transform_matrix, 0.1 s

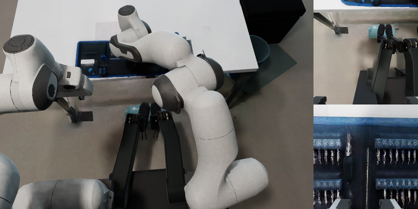R 684 27 29, 0 -1 -100, -4 -100 1, 28. L 323 244 296, -5 -1 -100, -2 -100 1, 78. Camera 2 -49 983, 37 -2 -93, -8 -100 -1
right matrix: 0.999 -0.041 0.000 0.684 -0.041 -0.999 -0.012 0.027 0.000 0.012 -1.000 0.029; gripper: 0.028
left matrix: 0.998 -0.024 -0.053 0.323 -0.025 -1.000 -0.010 0.244 -0.053 0.012 -0.999 0.296; gripper: 0.078

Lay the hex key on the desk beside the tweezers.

right matrix: 0.999 -0.040 -0.003 0.682 -0.040 -0.999 -0.008 0.027 -0.003 0.008 -1.000 0.017
